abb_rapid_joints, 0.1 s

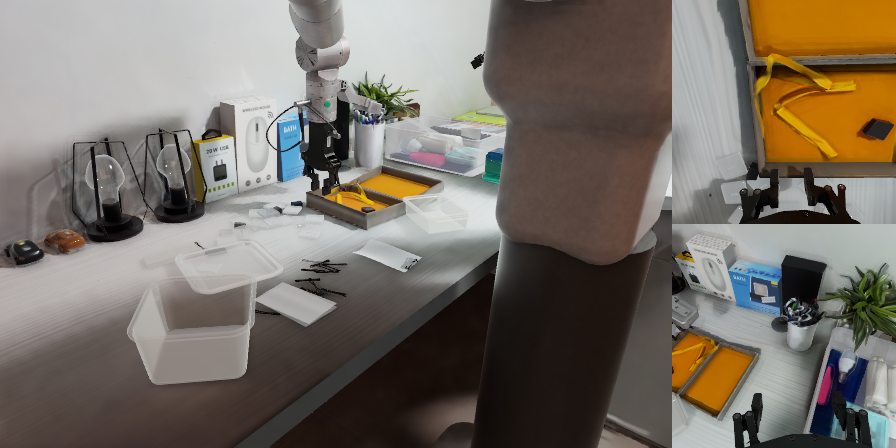R joints -20 40 55 -119 11 56 71, 366 -434 280, 77 30 -56, 39 -92 4, 70. L joints -98 -10 131 -52 -64 40 -48, 487 -52 55, 7 -5 -100, -100 5 -7, 26. Camera -161 605 361, 62 -68 -39, -73 -68 0
T_ROB_R: MoveAbsJ [-20.4,40.2,55.4,-119.0,10.6,56.4,71.1], vmax, fine, tool0;
T_ROB_R: g_MoveTo 70.0;
T_ROB_L: MoveAbsJ [-97.5,-9.7,131.1,-52.4,-63.9,40.2,-47.8], vmax, fine, tool0;
T_ROB_L: g_MoveTo 25.6;

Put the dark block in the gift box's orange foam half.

T_ROB_L: MoveAbsJ [-96.3,-10.5,133.6,-47.4,-59.8,32.3,-52.4], vmax, fine, tool0;
T_ROB_L: g_MoveTo 25.2;
